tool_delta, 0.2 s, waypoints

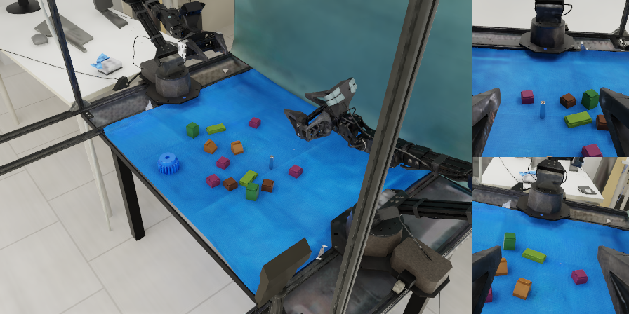R 159 600 931, -64 2 77, 75 -18 64, 74. L -64 604 1216, 62 4 -78, -78 -7 -62, 73. Camera 891, 0 64 77, 100 0 0

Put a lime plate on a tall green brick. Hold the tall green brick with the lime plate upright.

R495497503501496505478 L496502500499497496479
